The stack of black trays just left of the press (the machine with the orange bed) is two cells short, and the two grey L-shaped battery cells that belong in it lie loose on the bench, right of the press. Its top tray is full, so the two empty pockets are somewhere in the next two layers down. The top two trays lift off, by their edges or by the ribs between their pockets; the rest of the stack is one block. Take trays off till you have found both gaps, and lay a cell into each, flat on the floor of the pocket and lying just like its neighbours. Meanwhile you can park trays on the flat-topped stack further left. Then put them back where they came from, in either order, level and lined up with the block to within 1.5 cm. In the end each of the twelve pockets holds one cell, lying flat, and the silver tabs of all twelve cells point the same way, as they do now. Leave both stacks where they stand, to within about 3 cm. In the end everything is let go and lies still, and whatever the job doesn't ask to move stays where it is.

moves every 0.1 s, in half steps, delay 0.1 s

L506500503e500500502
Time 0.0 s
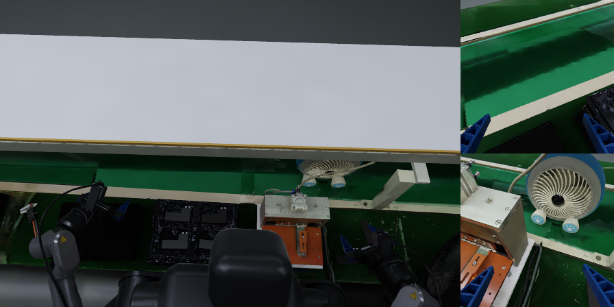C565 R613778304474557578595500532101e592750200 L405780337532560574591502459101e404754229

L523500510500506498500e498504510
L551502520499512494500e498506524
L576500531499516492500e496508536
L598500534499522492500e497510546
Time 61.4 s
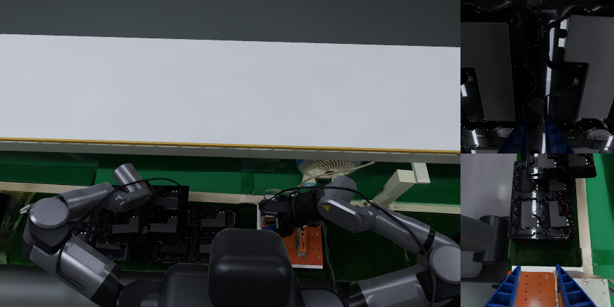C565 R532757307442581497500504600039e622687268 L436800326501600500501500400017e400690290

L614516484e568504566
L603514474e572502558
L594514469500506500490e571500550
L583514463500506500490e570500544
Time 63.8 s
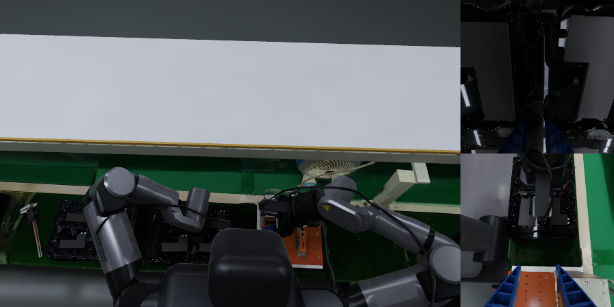C565 R532757307442581497500504600039e622687268 L478809310500600500497500400017e430697313

L500510500e478540496
L500512498
L500510500
L498506502e490522498
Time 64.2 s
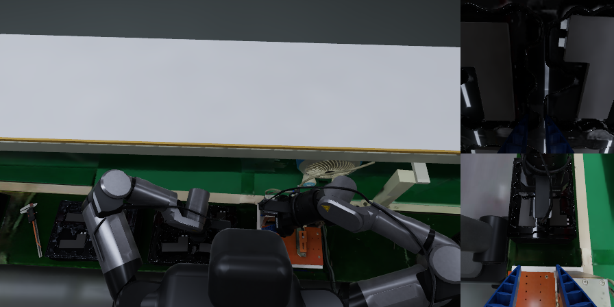C565 R532757307442581497500504600039e622687268 L478811310500600500497500400017e427702313

L500500500
hold
hold
hold
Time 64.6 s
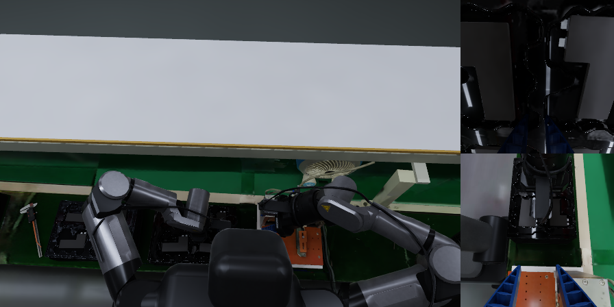C565 R532757307442581497500504600039e622687268 L478811310500600500497501400017e426704312

L500500500500500500514
L500500500500500500513
L500500500500500500510
hold
hold
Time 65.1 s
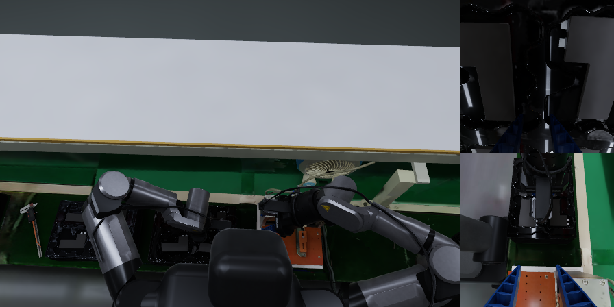C565 R532757307442581497500504600039e622687268 L478811310500600501497501400028e425703312

hold
L488476502
L475450506
L446436518
L420434521502502500500e412460443
L407434522e406464428
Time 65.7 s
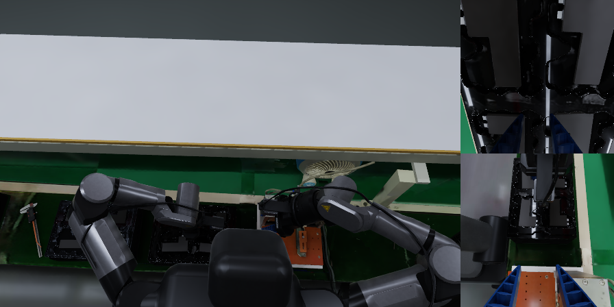C565 R532757307442581497500504600039e622687268 L470801312500600500495500400028e417696306

L410438518
L407438522500500500500
L407436524
L407436524
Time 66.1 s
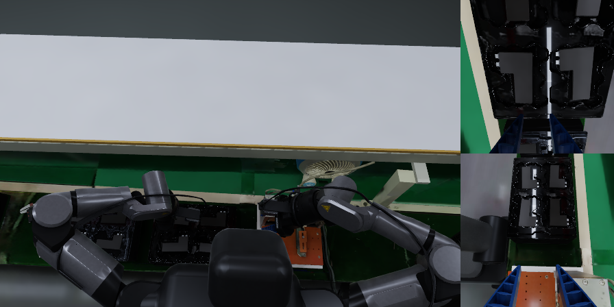C565 R532757307442581497500504600039e622687268 L450788316500600500493500400028e401689291

L407436524500498500500
L426448520
L443458517502498498500
L470478509
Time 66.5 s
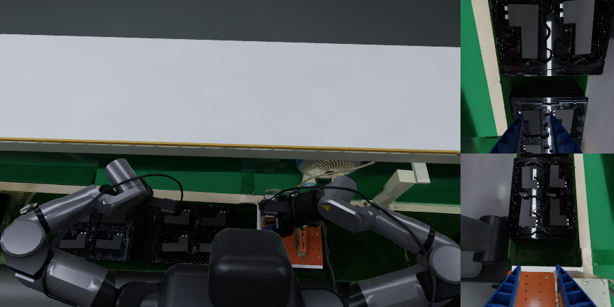C565 R532757307442581497500504600039e622687268 L433776320500600499493499400028e393685277

L491492505
hold
hold
L497506504e500502502
L491520507497500495500e498508502
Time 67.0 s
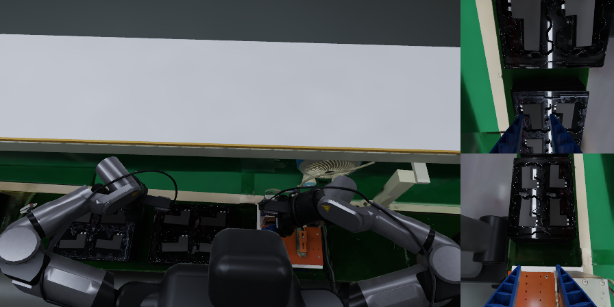C565 R532757307442581497500504600039e622687268 L430775320500600500493500400028e392684275

L476542512495500491500e494516501
L459564514496498489500e492522499
L440580511496496489500e488528496
L416592503497494491500e487532494
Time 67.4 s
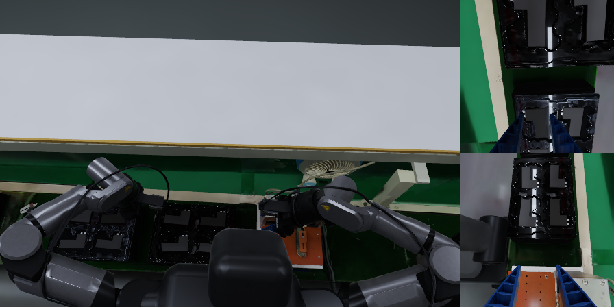C565 R532757307442581497500504600039e622687268 L424784324507600499492499400028e391688274

L393600495499494496500e487532490
L373600482500494502500e488532488
L364594466501496508500e488530486
L365582456500498510500e488528484
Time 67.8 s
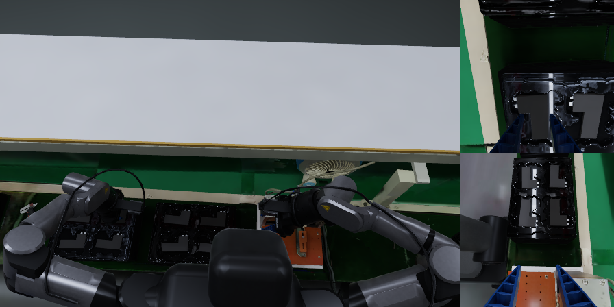C565 R532757307442581497500504600039e622687268 L402804323509600500494500400028e388694272

L378564454500498512500e490524486
L402546456498500512500e494516489
L442526470499502508500e497510493
L478512486e498504498
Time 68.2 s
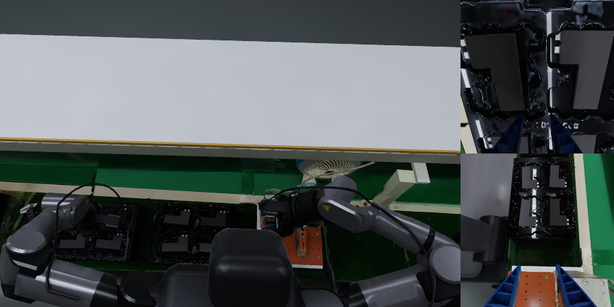C565 R532757307442581497500504600039e622687268 L379815315501600500493500400028e386698270

L494504497
hold
hold
hold
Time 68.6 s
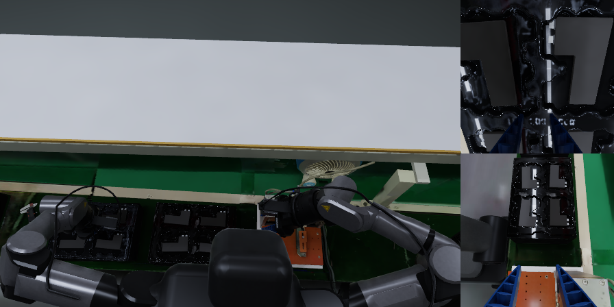C565 R532757307442581497500504600039e622687268 L378816314500600500493500400028e386698269

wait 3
L502504500
L502508500500498500500
L500506500
L500506500
L502508498498496500500
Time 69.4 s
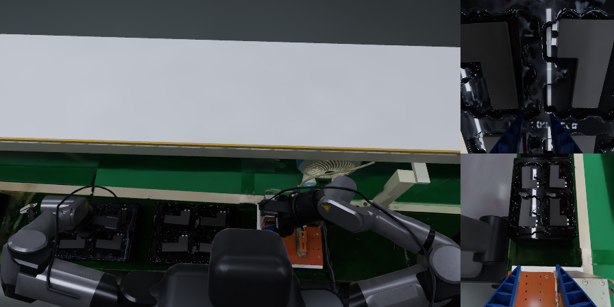C565 R532757307442581497500504600039e622687268 L378817315500600500494500400028e386699270

L500508498
L498508498
L499508496
L501508496
